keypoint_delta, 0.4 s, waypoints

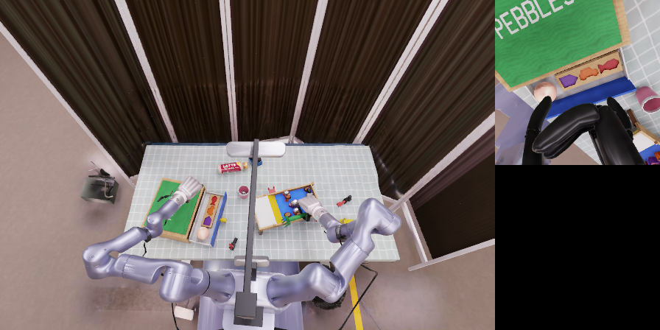R 251 1180 426, -40 86 -32, -36 18 92, 20, tips -27 95 106, -49 112 132, -43 80 79, -55 82 65, -70 76 55. L -263 1137 513, 14 98 -10, 58 0 81, 70, tips 32 81 127, 50 136 140, 44 69 83, 55 73 67, 70 70 57. Camera 1348, -1 86 51, 100 1 0

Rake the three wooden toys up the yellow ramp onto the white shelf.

R489472546517517527533511492i500499500 L500500500503500503498500496t500500500i500500500
